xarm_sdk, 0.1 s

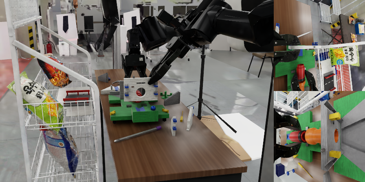R 467 -31 88, 5 54 -84, -100 10 1, 40. L 445 99 184, 64 -1 -77, -9 -99 -6, 12. Camera 698 1046 438, -20 -94 -29, -98 21 0
right.set_servo_cartesian([467.3, -30.7, 88.3, 179.7, 32.5, -95.7])
right.set_gripper_position(368)
left.set_servo_cartesian([444.6, 99.4, 184.4, -175.7, -39.4, -7.8])
left.set_gripper_position(111)

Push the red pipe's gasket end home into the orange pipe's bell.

right.set_servo_cartesian([467.8, -29.3, 82.2, 179.7, 32.8, -95.5])
right.set_gripper_position(189)
left.set_servo_cartesian([444.4, 99.1, 184.3, -175.7, -39.4, -7.8])
left.set_gripper_position(0)
